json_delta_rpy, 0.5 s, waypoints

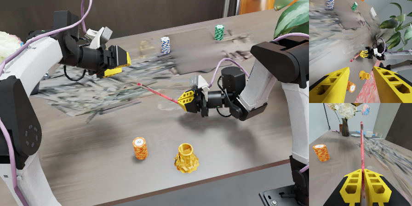R 368 -81 79, 36 92 -16, 93 -33 15, 4. L 395 86 249, 21 -80 -57, -46 -59 66, 51. Camera -242 72 701, 71 -7 -70, -19 -98 -9

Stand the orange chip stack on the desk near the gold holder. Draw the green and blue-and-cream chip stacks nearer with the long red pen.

{"right": {"position": {"x": 2.3, "y": 1.3, "z": 27.5}, "rotation": {"roll": 1.0, "pitch": -5.2, "yaw": 1.0}, "grip": 0.00}, "left": {"position": {"x": -3.3, "y": -1.0, "z": -8.9}, "rotation": {"roll": -1.0, "pitch": 3.5, "yaw": -0.8}, "grip": 0.53}}
